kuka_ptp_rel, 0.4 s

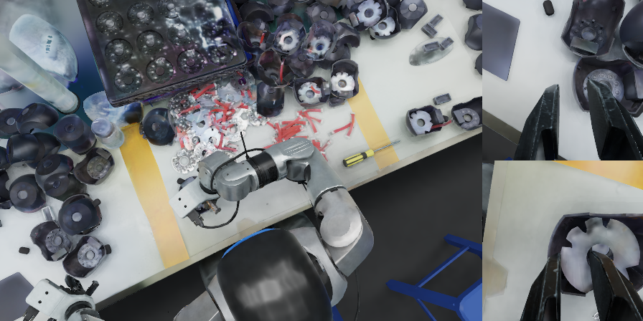R joints -63 -14 60 -13 2 78 66, 196 54 54, -17 34 -92, 98 19 -11, 19. L joints 43 57 53 -26 -90 51 23, 177 387 98, 63 31 -71, 45 -90 1, 18. Camera 102 8 958, 15 -8 -99, -47 -88 0

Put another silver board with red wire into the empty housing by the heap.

R: PTP_REL {A1 2.27, A2 0.73, A3 0.88, A4 6.45, A5 -0.36, A6 -6.36, A7 -1.12}
R: GRIP(32.1)
L: GRIP(18.1)
